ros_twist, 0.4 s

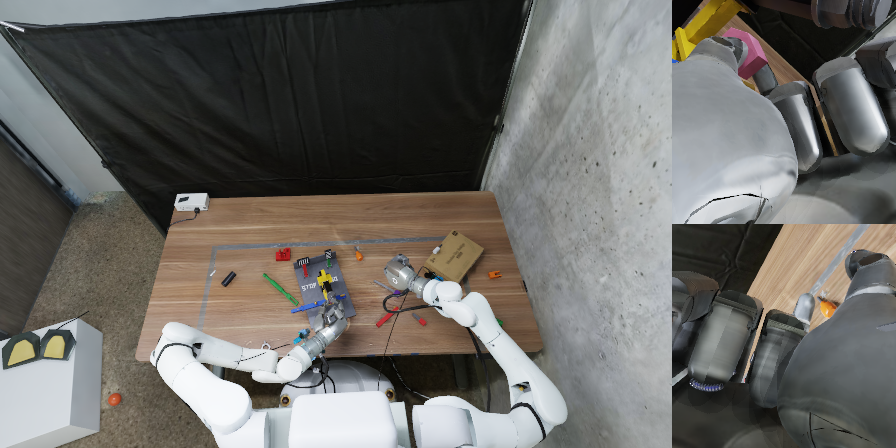R 537 -233 211, 85 -29 -44, -31 -95 3, 36, tips -44 -142 232, -41 -187 234, -13 -144 130, 6 -146 130, 25 -150 123. L 439 16 145, 100 6 0, 6 -100 1, 9, tips -31 153 231, -33 169 231, -12 143 138, 9 144 134, 28 149 125. Camera -86 2 1391, 56 -1 -83, -4 -100 -2

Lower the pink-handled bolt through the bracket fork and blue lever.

right_twist: {linear: {x: 0.000, y: 0.000, z: 0.000}, angular: {x: 0.00, y: 0.00, z: 0.00}}
right_gripper: {position: 0.039}
right_thumb: {thumb_x: 0.000, thumb_y: 0.000, thumb_z: 0.000}
right_index: {index_x: 0.000, index_y: 0.000, index_z: 0.000}
right_middle: {middle_x: 0.000, middle_y: 0.000, middle_z: 0.000}
right_ring: {ring_x: 0.000, ring_y: 0.000, ring_z: 0.000}
right_little: {little_x: 0.000, little_y: 0.000, little_z: 0.000}
left_twist: {linear: {x: 0.000, y: -0.001, z: -0.027}, angular: {x: 0.00, y: 0.00, z: 0.00}}
left_gripper: {position: 0.000}
left_thumb: {thumb_x: 0.001, thumb_y: 0.002, thumb_z: -0.001}
left_index: {index_x: 0.000, index_y: 0.000, index_z: 0.000}
left_middle: {middle_x: 0.000, middle_y: 0.000, middle_z: 0.000}
left_ring: {ring_x: 0.000, ring_y: 0.000, ring_z: 0.000}
left_little: {little_x: 0.000, little_y: 0.000, little_z: 0.000}
